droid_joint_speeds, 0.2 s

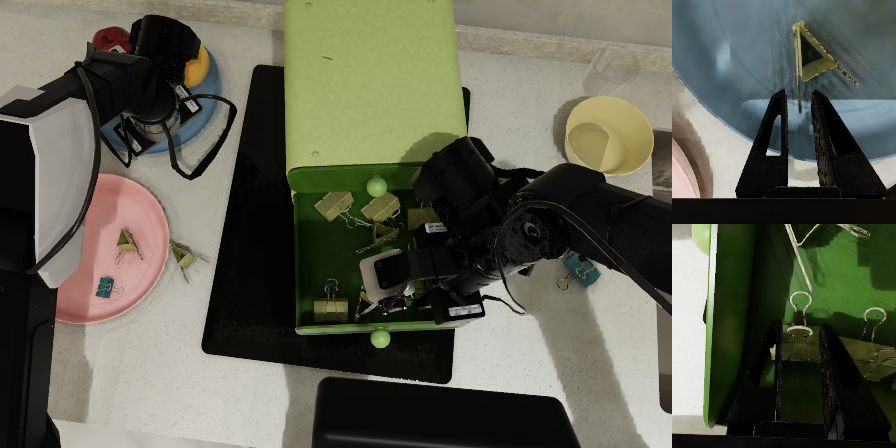R joints 42 117 -92 44 6 -65, 289 -47 115, -12 30 -95, 96 26 -4, 21. L joints -7 135 -112 37 19 -50, 503 317 19, 23 25 -94, 71 -70 -1, 14. Camera 170 40 760, 28 2 -96, 9 -100 0

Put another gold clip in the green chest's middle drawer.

[0.02, -0.07, -0.09, 0.14, -0.03, 0.06, 0.73, 0.00, 0.02, -0.05, 0.05, 0.00, -0.01, 1.00]
